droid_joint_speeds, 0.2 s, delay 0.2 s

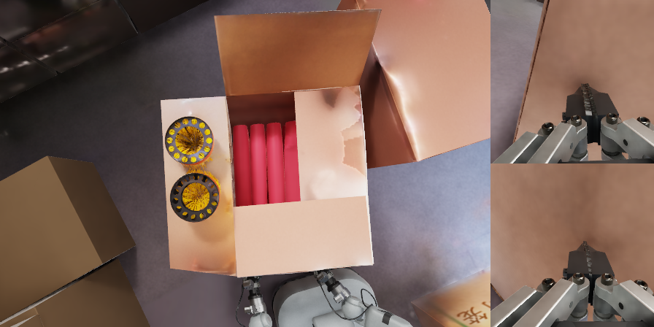R joints -71 74 -28 67 -4 14 35, 322 43 423, 86 34 -38, 47 -82 32, 0. L joints 83 -65 -16 -65 -55 -27 16, 379 336 428, 93 -6 -37, 10 -91 39, 0. Camera 723 268 1794, 8 -2 -100, -24 -97 0

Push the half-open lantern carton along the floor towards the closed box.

[0.09, -0.01, -0.02, 0.01, 0.03, 0.02, 0.07, 1.00, 0.00, 0.01, 0.00, -0.02, 0.00, 0.00, 0.00, 1.00]
